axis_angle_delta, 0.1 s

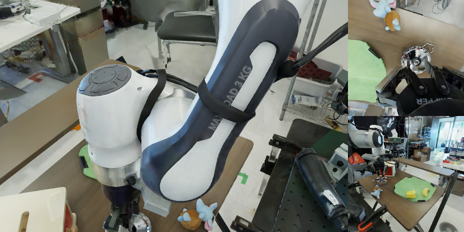R 546 232 74, 0 -1 -100, -30 95 -1, 45. Camera 300 456 620, 41 -65 -64, -85 -53 0

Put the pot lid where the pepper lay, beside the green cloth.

position: 0.5 0.5 -2.6; rotation: 0.88 0.46 -0.16 0.3; gripper: 4.5
